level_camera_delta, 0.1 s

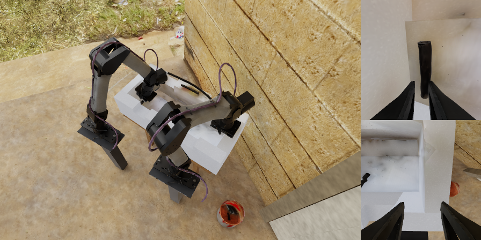R 188 823 449, 10 98 15, 82 1 -57, 49. L -205 984 737, -30 94 16, 77 34 -54, 18. Camera 1401, 0 85 52, 100 0 0

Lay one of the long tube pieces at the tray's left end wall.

R500500500500500500501 L502495499500500500499
